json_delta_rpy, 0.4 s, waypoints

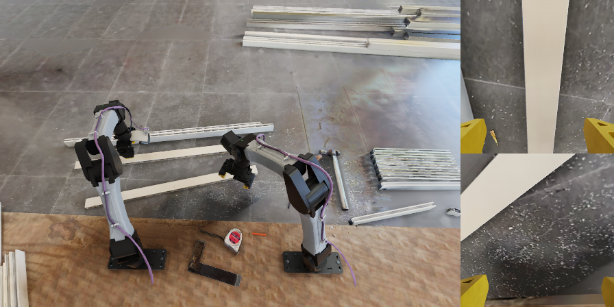R 291 -36 75, -2 18 -98, -37 -91 -16, 80. L 453 432 67, 2 1 -100, -98 -17 -2, 70. Camera -156 -41 910, 57 3 -82, 2 -100 -2

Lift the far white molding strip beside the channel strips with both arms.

{"right": {"position": {"x": 70.4, "y": 2.9, "z": 4.5}, "rotation": {"roll": 4.2, "pitch": 1.8, "yaw": -23.8}, "grip": 0.78}, "left": {"position": {"x": -1.3, "y": 9.3, "z": -24.8}, "rotation": {"roll": -0.6, "pitch": 2.0, "yaw": -1.4}}}
